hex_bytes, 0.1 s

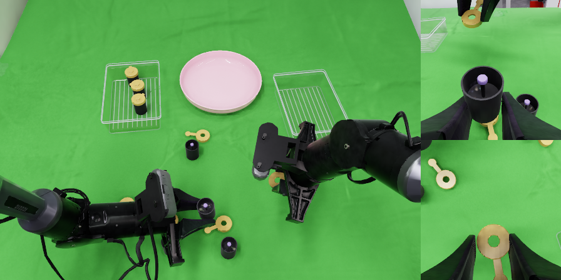R 121 561 310, -29 92 27, 22 -22 95, 31. L -7 597 265, 90 35 25, 23 9 -97, 26. Camera 688, 0 82 57, 100 0 0

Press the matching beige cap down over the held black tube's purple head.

9327858228A18C274BD2B800800800800800800DF1
